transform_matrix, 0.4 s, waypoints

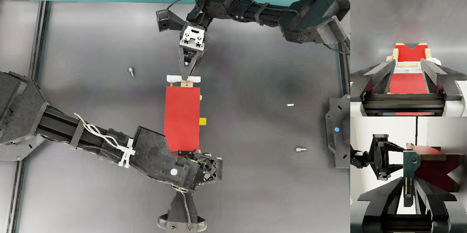R 117 10 89, -96 28 -1, 1 0 -100, 14. L -105 6 100, 17 0 -99, 1 100 0, 36. Camera -173 14 812, 25 2 -97, 3 -100 -1
right matrix: 0.278 0.006 -0.961 0.117 0.961 0.001 0.278 0.010 0.003 -1.000 -0.005 0.089; gripper: 0.014
left matrix: -0.986 0.010 0.167 -0.105 0.011 1.000 0.002 0.006 -0.167 0.003 -0.986 0.100; gripper: 0.036

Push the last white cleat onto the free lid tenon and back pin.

right matrix: 0.278 0.008 -0.961 0.109 0.961 0.001 0.278 0.011 0.003 -1.000 -0.007 0.089; gripper: 0.000
left matrix: -0.986 0.010 0.168 -0.105 0.011 1.000 0.002 0.006 -0.168 0.004 -0.986 0.100; gripper: 0.037
